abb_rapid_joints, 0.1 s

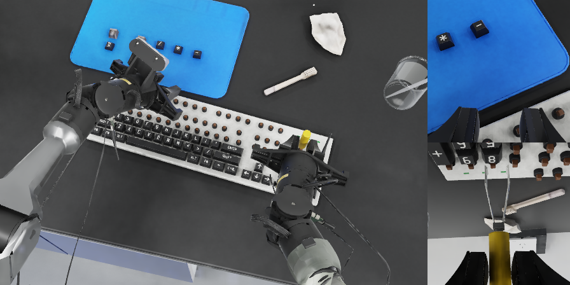R joints 31 112 -73 -71 30 -85, 477 -120 115, 80 -7 -59, 9 100 0, 13. L joints -9 127 -96 -35 26 47, 562 154 72, 60 -35 -72, -50 -87 0, 24. Camera 114 -38 990, 36 8 -93, 21 -98 0
T_ROB_R: MoveAbsJ [31.4,111.6,-73.1,-71.4,30.0,-85.1], vmax, fine, tool0;
T_ROB_R: g_MoveTo 13.5;
T_ROB_L: MoveAbsJ [-9.4,127.3,-96.2,-35.0,26.5,46.7], vmax, fine, tool0;
T_ROB_L: g_MoveTo 23.9;

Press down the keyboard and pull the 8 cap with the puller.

T_ROB_R: g_MoveTo 0.0;
T_ROB_L: MoveAbsJ [-10.9,125.1,-94.1,-47.3,28.2,59.3], vmax, fine, tool0;
T_ROB_L: g_MoveTo 9.1;
